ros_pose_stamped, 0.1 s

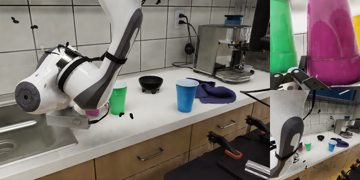R 594 320 99, 70 -64 -32, 67 74 -1, 81. Camera -131 572 385, 79 -50 -35, -54 -84 0
pose: {position: {x: 0.5939, y: 0.3202, z: 0.0993}, orientation: {x: 0.293, y: 0.758, z: -0.213, w: 0.543}}
gripper: {position: 0.0807}

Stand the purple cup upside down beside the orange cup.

pose: {position: {x: 0.6067, y: 0.3332, z: 0.1743}, orientation: {x: 0.325, y: 0.784, z: -0.226, w: 0.478}}
gripper: {position: 0.0809}
